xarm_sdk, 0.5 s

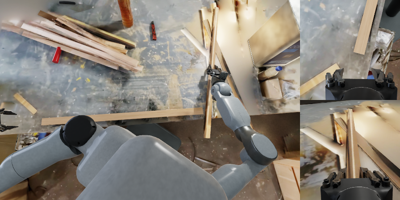R 776 -71 16, 76 34 -56, 41 -91 0, 36. L -216 674 161, 17 -13 -98, -60 -80 0, 72. Camera 111 12 972, 21 14 -97, 56 -83 0
right.set_servo_cartesian([776.4, -71.5, 16.4, -179.9, -55.9, 24.2])
right.set_gripper_position(342)
left.set_servo_cartesian([-216.4, 674.1, 160.8, 179.9, -12.1, -36.7])
left.set_gripper_position(681)

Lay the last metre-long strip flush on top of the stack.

right.set_servo_cartesian([776.7, -73.5, 65.4, -180.1, -54.8, 24.4])
right.set_gripper_position(0)
left.set_servo_cartesian([-216.6, 674.0, 160.7, 179.9, -12.1, -36.7])
left.set_gripper_position(687)
